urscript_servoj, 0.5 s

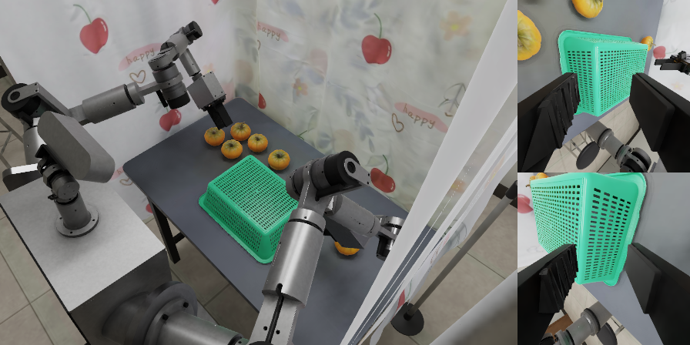R joints 19 93 55 83 101 88 -69, 449 -158 140, -4 69 -72, 19 -70 -69, 46. L joints -26 92 -37 75 -103 104 43, 491 281 215, 0 -70 -71, 0 -71 70, 46. Camera -75 -477 1065, 45 47 -76, 72 -69 0
servoj([0.3342, 1.6226, 0.9590, 1.4448, 1.7544, 1.5416, -1.2089]) # right
rq_move(91) # right
servoj([-0.4471, 1.6001, -0.6460, 1.3055, -1.7890, 1.8084, 0.7547]) # left
rq_move(93) # left

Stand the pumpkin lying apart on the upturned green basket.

servoj([0.4537, 1.6003, 0.9864, 1.2361, 1.3019, 1.1134, -1.6601]) # right
rq_move(92) # left
